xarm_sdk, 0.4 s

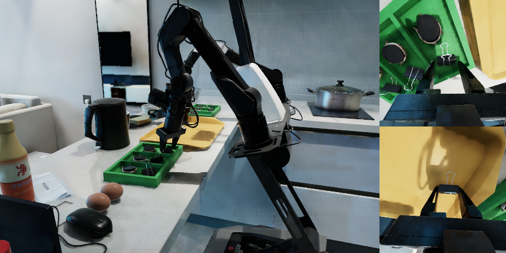R 386 -123 17, -1 0 -100, 28 -96 0, 40. L 277 300 35, 28 -11 -96, -34 -94 1, 49. Camera -152 1132 389, 37 -89 -28, -92 -38 0
right.set_servo_cartesian([386.2, -122.8, 17.2, -179.9, 0.7, 16.2])
right.set_gripper_position(340)
left.set_servo_cartesian([276.8, 300.2, 35.1, 179.4, -17.2, -19.6])
left.set_gripper_position(412)

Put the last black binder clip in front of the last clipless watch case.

right.set_servo_cartesian([386.2, -124.9, 16.1, -180.0, 1.1, 16.2])
right.set_gripper_position(254)
left.set_servo_cartesian([276.5, 298.9, 35.0, 179.3, -16.6, -19.6])
left.set_gripper_position(408)
